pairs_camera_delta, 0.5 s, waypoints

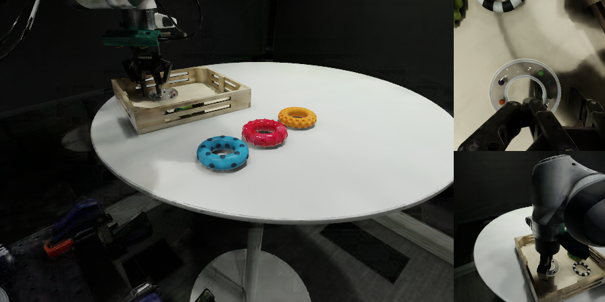R -219 -171 772, 1 85 52, -99 -7 13, 40. Camera 274, -2 -85 -53

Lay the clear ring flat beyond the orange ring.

position x=+2 y=+2 z=-2 rotation rx=+0.0 ry=+0.3 rz=-0.6 grip=-40
